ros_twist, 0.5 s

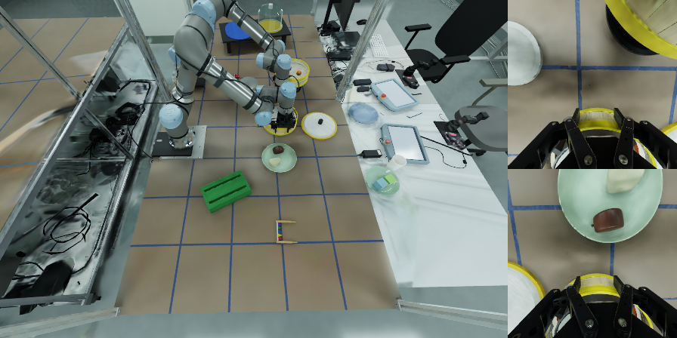R 593 -328 46, 0 0 -100, -100 -1 0, 72. L 592 -97 43, -1 1 -100, 100 1 0, 72. Camera 424 -1125 998, 0 49 -87, 100 -1 -1

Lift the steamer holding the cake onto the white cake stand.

right_twist: {linear: {x: -0.026, y: 0.032, z: 0.062}, angular: {x: 0.00, y: 0.00, z: 0.00}}
right_gripper: {position: 0.071}
left_twist: {linear: {x: -0.028, y: 0.032, z: 0.061}, angular: {x: 0.00, y: 0.00, z: 0.00}}
left_gripper: {position: 0.071}
